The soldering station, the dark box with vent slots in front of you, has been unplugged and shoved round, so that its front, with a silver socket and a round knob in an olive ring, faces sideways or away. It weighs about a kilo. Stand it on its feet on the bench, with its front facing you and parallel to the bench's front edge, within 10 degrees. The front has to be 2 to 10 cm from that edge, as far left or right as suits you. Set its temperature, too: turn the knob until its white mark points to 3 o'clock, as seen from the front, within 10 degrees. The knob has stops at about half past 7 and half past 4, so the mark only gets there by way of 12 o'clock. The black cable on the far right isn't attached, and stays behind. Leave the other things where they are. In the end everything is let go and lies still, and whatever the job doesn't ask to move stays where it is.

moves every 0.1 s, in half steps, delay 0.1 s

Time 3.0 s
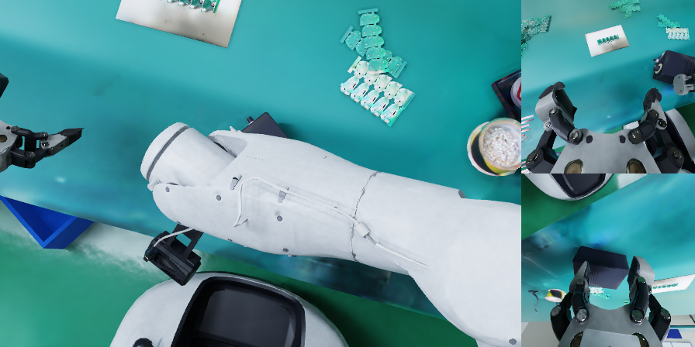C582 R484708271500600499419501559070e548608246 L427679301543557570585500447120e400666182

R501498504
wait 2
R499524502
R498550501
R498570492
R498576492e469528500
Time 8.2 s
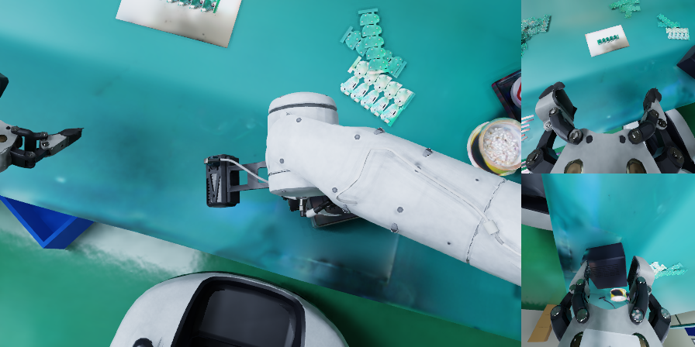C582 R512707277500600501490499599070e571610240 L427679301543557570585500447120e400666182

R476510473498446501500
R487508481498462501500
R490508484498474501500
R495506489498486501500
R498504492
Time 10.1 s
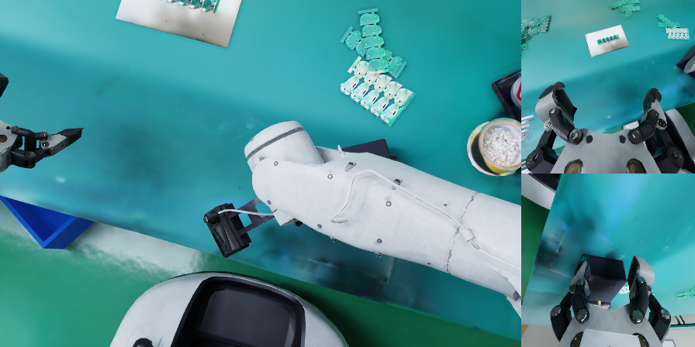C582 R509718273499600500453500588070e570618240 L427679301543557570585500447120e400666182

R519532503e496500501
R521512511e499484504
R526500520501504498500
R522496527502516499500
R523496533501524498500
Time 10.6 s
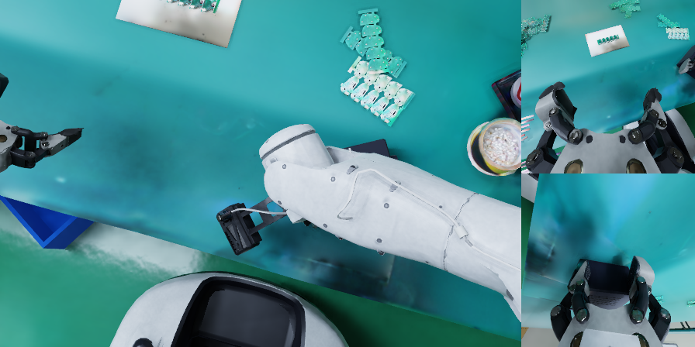C582 R513725274498600498455501589070e569620240 L427679301543557570585500447120e400666182

R535496545503532495500
R535498547503536497500
R542498549502542499500
R553498550501550498500e508500498
R567498549501554496500
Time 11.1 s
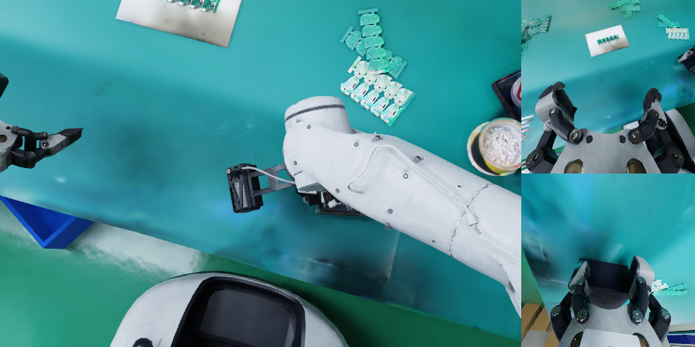C582 R519724282498600499486501599070e570620240 L427679301543557570585500447120e400666182

R570498546501556496500
R575498540501558498500
R571498533501556498500
R574500522499556496500
R574500516499556498500
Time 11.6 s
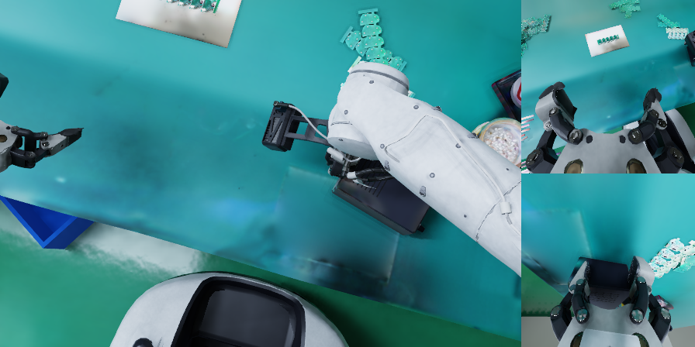C582 R533723292498600500535500594070e574621237 L427679301543557570585500447120e400666182

R577500509499556498500e539518475
R579500502499556498500e540520471
R574500491498556501500
R572500483498556499500
R568500476498554499500
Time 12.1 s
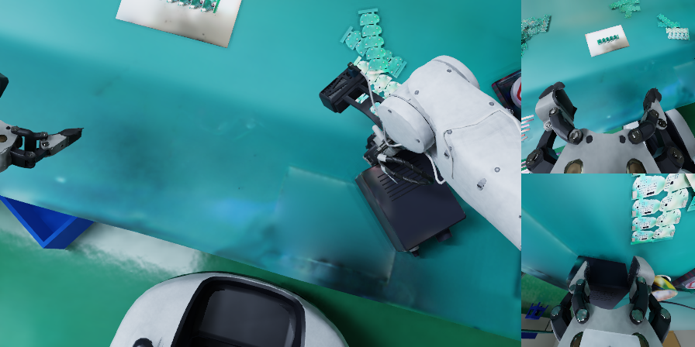C582 R551722293499600501577500564070e583624231 L427679301543557570585500447120e400666182

R562500469498554501500
R560500461498554501500
R556502454498554501500
R544502449498548501500
R535500443498542501500e542514446
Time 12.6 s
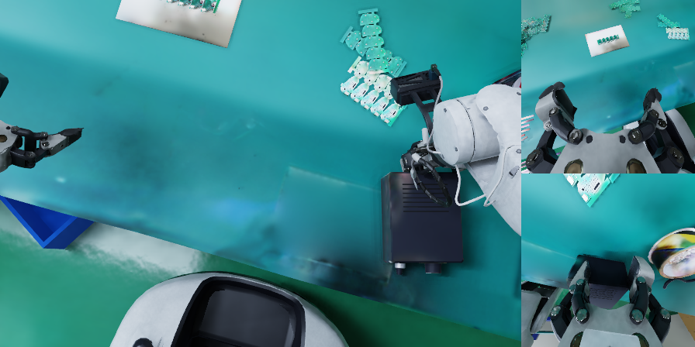C582 R566722286500600502598499520070e594624222 L427679301543557570585500447120e400666182

R519502447496532501500e533514452
R511504454497522503500
R506478490497510503500
R508452523
R507432533
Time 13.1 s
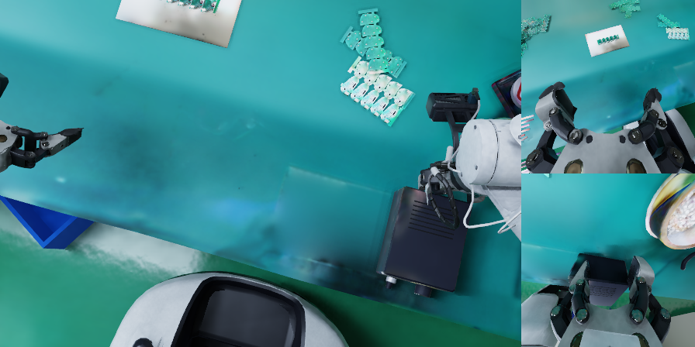C582 R571719278500600500600500498070e601625214 L427679301543557570585500447120e400666182

R504426524
R501456510
R500482508
R501496502
R501496502
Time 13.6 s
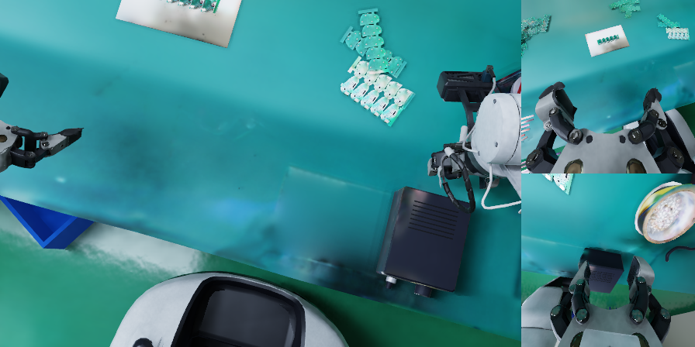C582 R572709282500600500600500498070e602620214 L427679301543557570585500447120e400666182

R501496502
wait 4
R497498497508496498472
R492498492518492497472
R487496481527488493483
R485494473533484491500
R478496464534482489500
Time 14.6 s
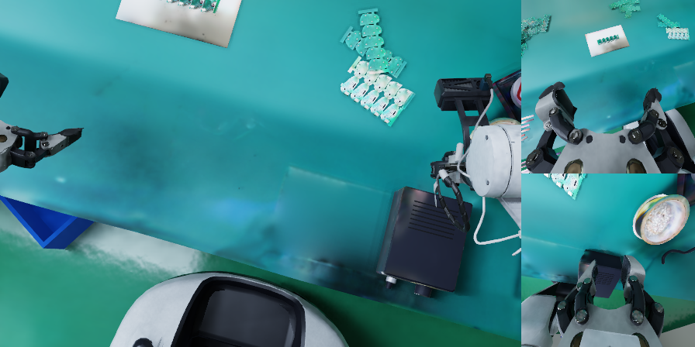C582 R570707281503599517600496504043e606620207 L427679301543557570585500447120e400666182

R479496460538484486500
R476498455538482486500
R474498449537484484500
R473500445537484484500
R470504440535482485500
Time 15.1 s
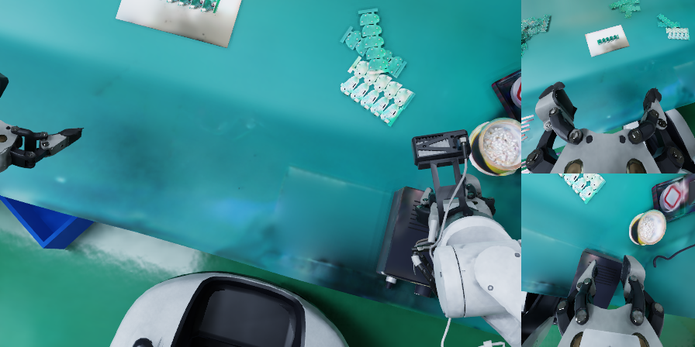C582 R566705273513584553597477513043e612621191 L427679301543557570585500447120e400666182

R471506431535484483500e504528445
R468506426532484481500e499538442
R462508409530482482500
R458506402530482482500
R459508383524484481500e471554367
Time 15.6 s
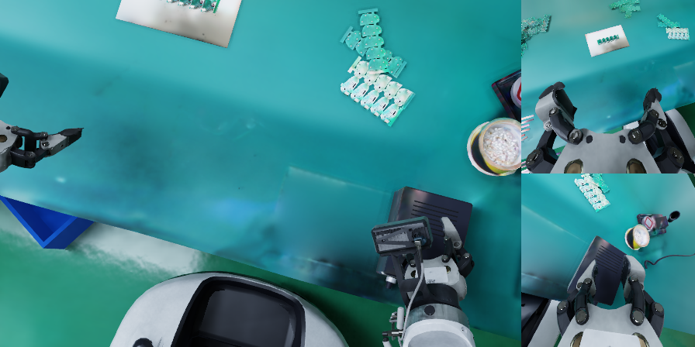C582 R560703259515558580588456516043e612629175 L427679301543557570585500447120e400666182

R454506365523482477500e462540357
R465526350519484470500e452534347
R474546339516486465500e437528341
R503578352512496458500e422538347
R527604369508504452500e404546354
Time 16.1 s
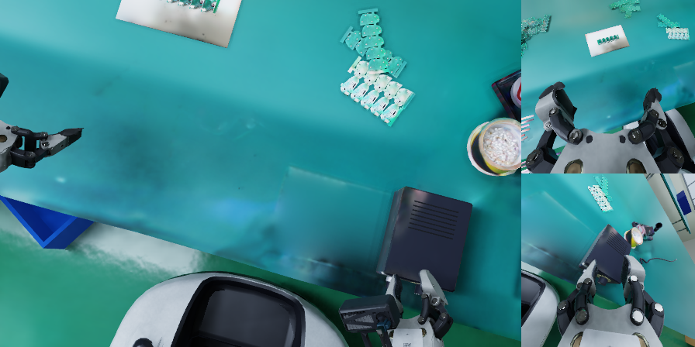C582 R554704242514541590579441514043e605638154 L427679301543557570585500447120e400666182

R538602395501508458500e411540383
R537584428493510473500e433526427
R518538473497506488500
R504510493
R499504496
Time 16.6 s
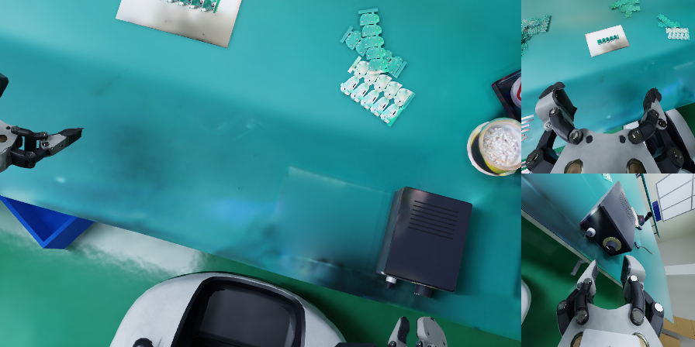C582 R560720227527534590564423509043e590646135 L427679301543557570585500447120e400666182

hold
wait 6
R505506519500502500495
R513512540500506500495
R516508543
R512506536e473514484
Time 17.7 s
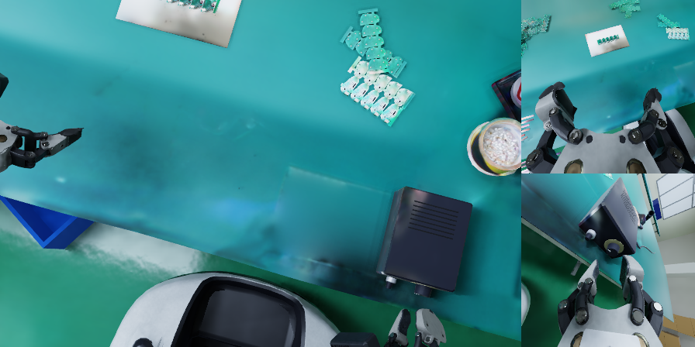C582 R561722230529534589564423508039e588648136 L427679301543557570585500447120e400666182

R510508529e467512478
R513510519
R507508511498500501494
R502502508500500500494
R501500504500500500488e494500493
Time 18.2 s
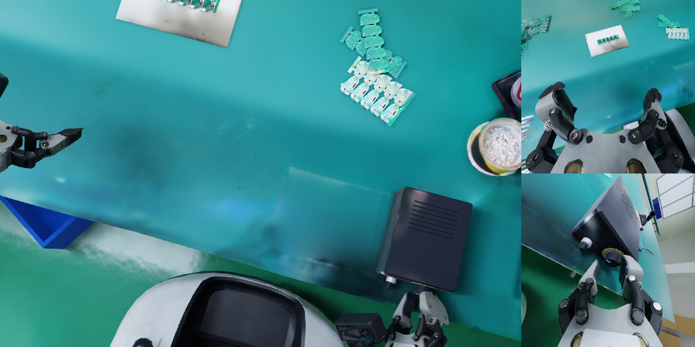C582 R563723236529534589564424508035e584651134 L427679301543557570585500447120e400666182

R501500504500500500488
R500500500500500500488
R498502499498498501488
R498502499498498501494
R498502499498500501494
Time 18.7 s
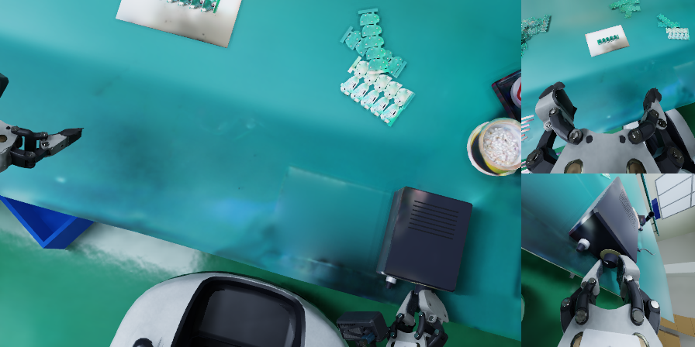C582 R563723236530533590564423508026e584651133 L427679301543557570585500447120e400666182

R498502499505506517494
R498502499511512532504
R498502499515518550500e475500476
R498502499521522563500e457500462
R501502498523528571500
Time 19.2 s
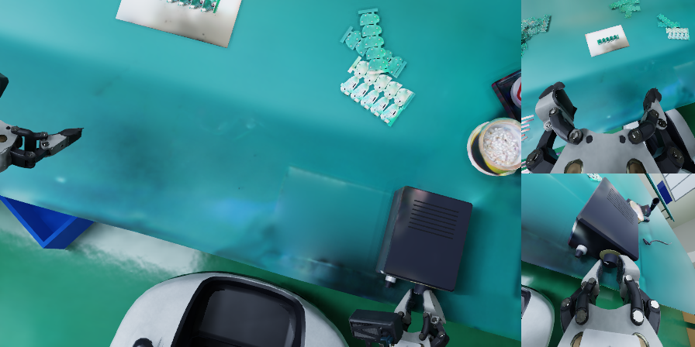C582 R563723237529533590583445494026e581651131 L427679301543557570585500447120e400666182

R503500497524530574500
R503500495524530576500e429500457
R505500495524532574500e425500460
R511500493524534574500
R511500495524532574500
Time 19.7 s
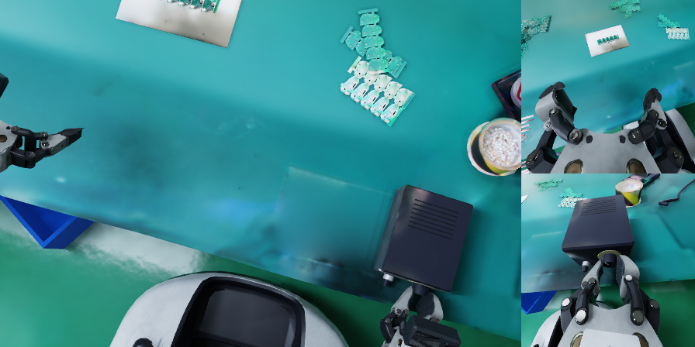C582 R561723237528534590592517465025e566652122 L427679301543557570585500447120e400666182

R513500495523532572500
R513500495523532572500
R515500496523534572500
R515502496523534572500e450502490
R517502495523532572500e450500492
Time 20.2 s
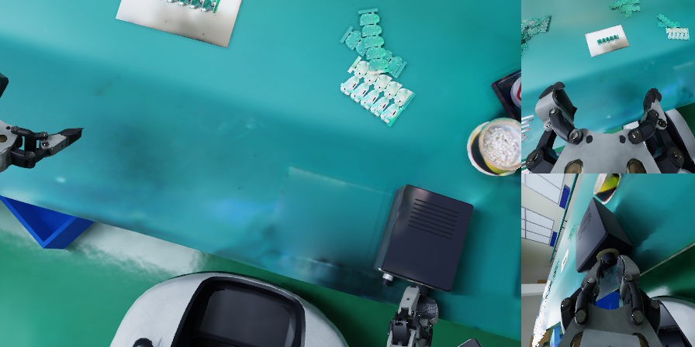C582 R560722238528533590544579457026e555652118 L427679301543557570585500447120e400666182

R517504495521532573500
R517504493521532571500
R517506493521532571500
R517506493521532573500
R515508494521532573500
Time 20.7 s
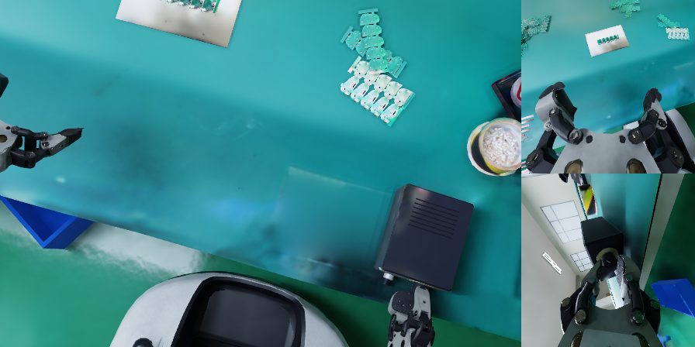C582 R560720238528533590470592476026e546652117 L427679301543557570585500447120e400666182

R515508494519528565500e467502500
R513508495516526560500e467500500
R513508493510520545500
R513508493506514530500
R511508493502508514500
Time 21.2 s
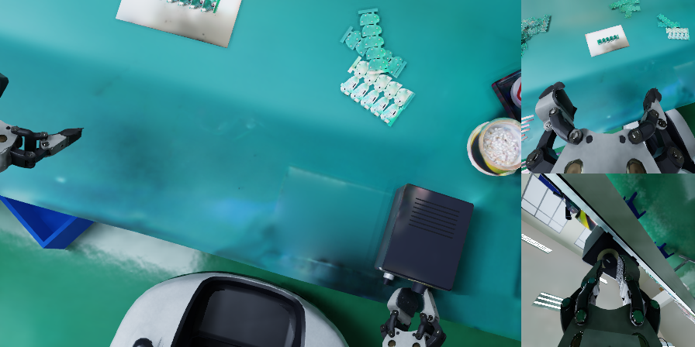C582 R562720238529533590424565501026e540652118 L427679301543557570585500447120e400666182

R511508493
R511508493
R511508493
R511508493
R511506493
R511506493
R511506493
R511506493
R511506493
R511506493
R511506493
R511506493
R511506493496498491500
R511506493491496482500
R509508494491496482500
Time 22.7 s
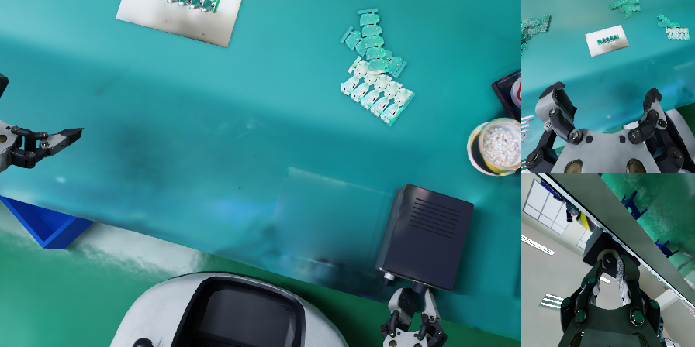C582 R562720238529533590424565501026e540652118 L427679301543557570585500447120e400666182

R507506494492496486500
R505506497496498491500
R505506497
R505506495
R505506495
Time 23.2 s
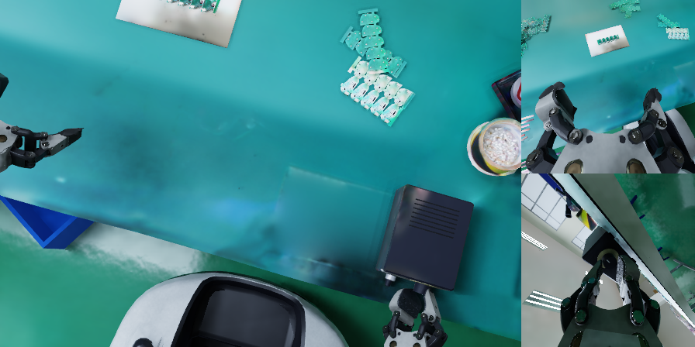C582 R562720238530533589430571497026e541652118 L427679301543557570585500447120e400666182

R505506497
R505506497
R505506495
R505506495
R505506497
R505506497
R505506495
R505506495
R505506497
R505506497498500501514
R505506495498500501514
R500500500500500500510
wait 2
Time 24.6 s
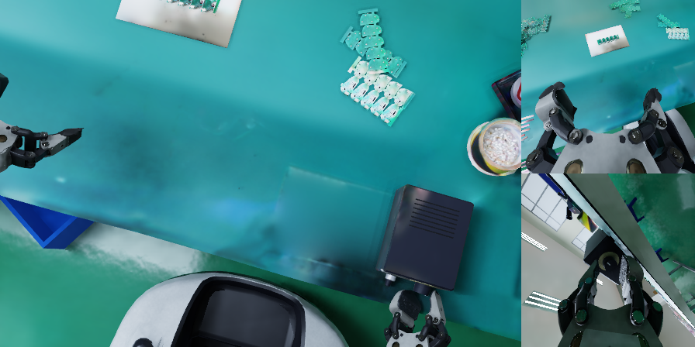C582 R564721237531534589430571497038e541652117 L427679301543557570585500447120e400666182

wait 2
R496500491
R493500483
R489496466
R488488454
R488480454
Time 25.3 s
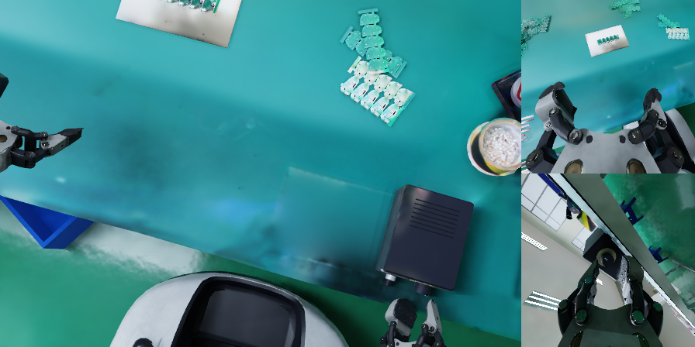C582 R561721232530534589429571497038e540649115 L427679301543557570585500447120e400666182

R491476459
R495482472
R500490484
R503492495
R504494499
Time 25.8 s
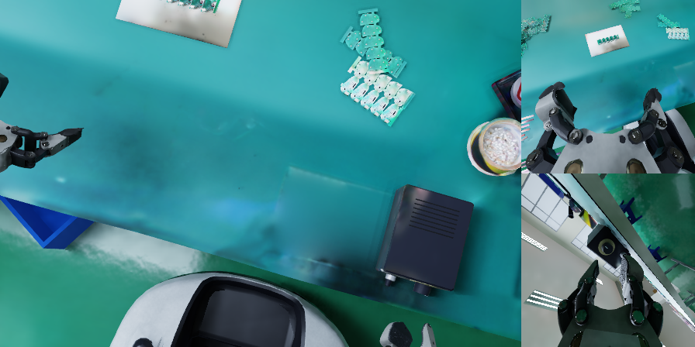C582 R559718225530535589429570496039e539642111 L427679301543557570585500447120e400666182

R504494501
R504496501
R504496501
R504496501
R502496501
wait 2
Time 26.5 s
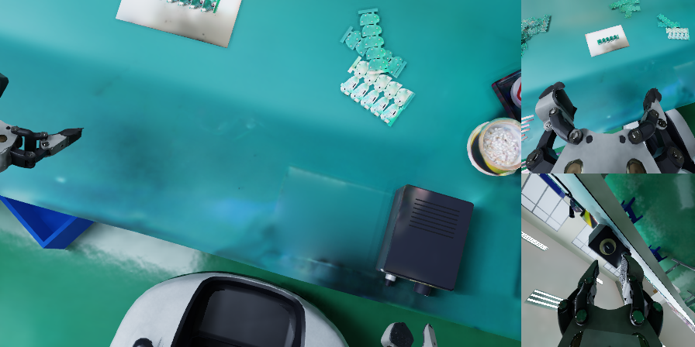C582 R559717225530534589429571497039e539642111 L427679301543557570585500447120e400666182

hold
hold
hold
hold
hold
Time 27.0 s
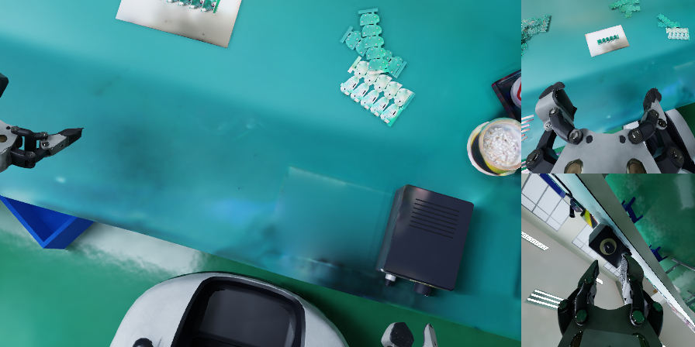C582 R559717225530534589429571497039e539642111 L427679301543557570585500447120e400666182

hold
hold
hold
hold
hold
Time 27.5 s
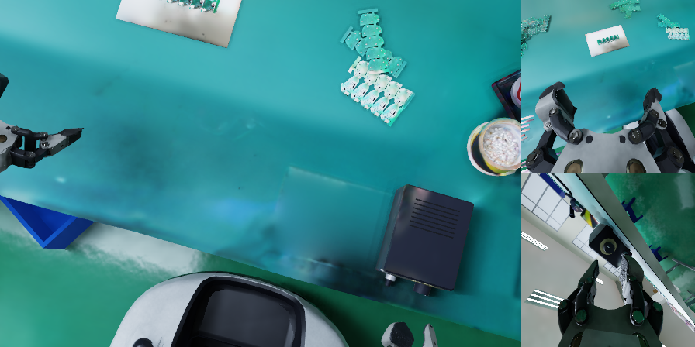C582 R559717225530534589429571497039e539642111 L427679301543557570585500447120e400666182

hold
hold
hold
hold
hold
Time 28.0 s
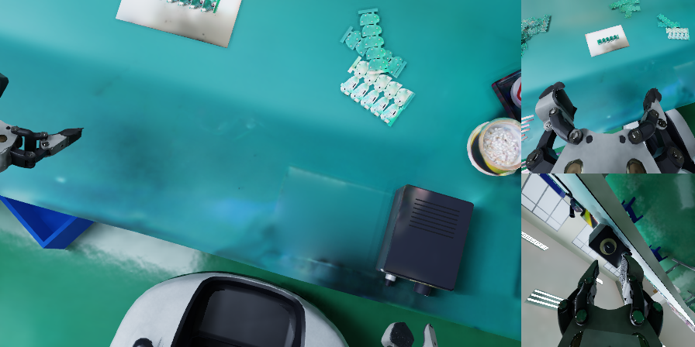C582 R559717225530534589429571497039e539642111 L427679301543557570585500447120e400666182

done
